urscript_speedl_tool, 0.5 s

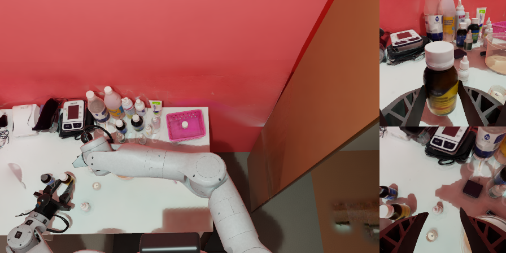R -349 1130 357, -37 88 29, 82 16 54, 48. L -466 1242 287, 34 31 89, 93 -1 -36, 39. Camera 1310, 1 92 38, 100 -1 0

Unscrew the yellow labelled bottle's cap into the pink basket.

speedl(in_tool([0.000, 0.000, 0.000, 0.00, 0.00, 0.00]), a=5) # right
rq_move(106) # right
speedl(in_tool([0.098, 0.041, 0.066, 0.04, 0.11, 0.40]), a=5) # left
rq_move(255) # left
